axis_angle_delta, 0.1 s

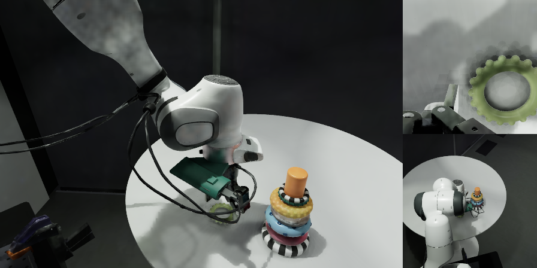R 543 -181 21, 0 0 -100, -2 100 0, 88. Camera 193 -489 500, 60 64 -48, 72 -69 -3

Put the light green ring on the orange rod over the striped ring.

position: 0.2 -0.1 -1.0; rotation: -0.03 -0.82 0.57 0.1; gripper: 4.7
